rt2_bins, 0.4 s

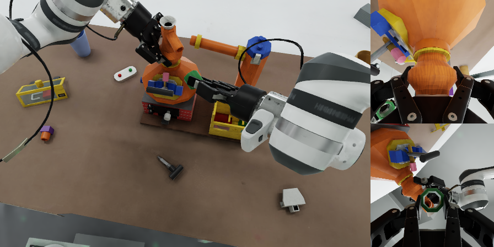R 492 38 302, 45 87 -22, -61 48 63, 36. L 619 126 240, -8 -70 -71, 99 -12 1, 73. Camera 140 4 763, 45 8 -89, 19 -98 1

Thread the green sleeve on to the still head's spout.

0 145 139 131 136 134 122 255 128 128 128 128 128 128 159
